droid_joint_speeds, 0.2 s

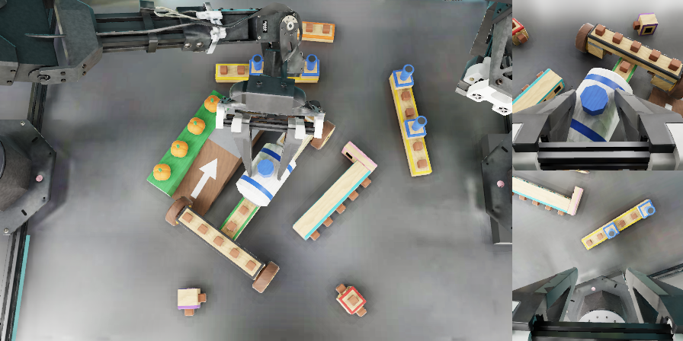R joints -23 -31 23 0 87 1, 87 -248 288, 7 19 -98, 92 -39 -1, 49. L joints 19 40 -16 -50 96 121, 2 -4 124, -83 8 -55, 7 100 3, 37. Camera -167 -22 774, 25 5 -97, 3 -100 -4

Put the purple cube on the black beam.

[0.00, 0.00, 0.00, -0.01, 0.00, 0.00, 0.00, 0.04, 0.00, -0.08, 0.02, 0.07, -0.05, 0.38]
